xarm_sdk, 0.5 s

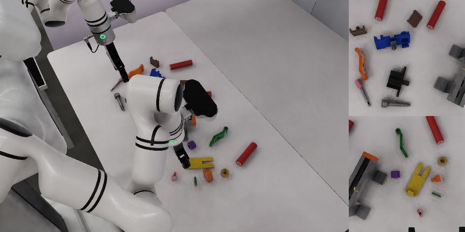R 316 -216 220, 18 10 -98, 0 -99 -10, 63. L 309 126 221, 13 -9 -99, -1 -100 9, 63. Camera 115 -540 935, 29 50 -82, 86 -51 0
right.set_servo_cartesian([316.1, -216.1, 220.0, -174.1, -10.6, -1.1])
right.set_gripper_position(850)
left.set_servo_cartesian([308.7, 126.2, 221.4, 174.9, -7.7, 0.2])
left.set_gripper_position(850)

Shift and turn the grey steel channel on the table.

right.set_servo_cartesian([324.8, -175.5, 198.2, -175.5, -10.4, -6.0])
right.set_gripper_position(724)
left.set_servo_cartesian([308.5, 153.7, 221.1, 174.7, -7.7, 0.2])
